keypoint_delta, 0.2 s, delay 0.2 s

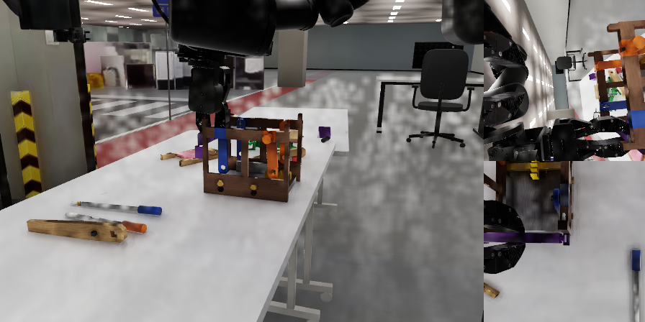R -70 191 951, 0 100 -2, -95 1 31, 14. L 23 -6 828, 37 13 92, -92 -10 38, 37. Camera 318, 0 27 96, 100 0 0

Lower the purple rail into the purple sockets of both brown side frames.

R500506496486501511512501502 L500500500495499501504500498
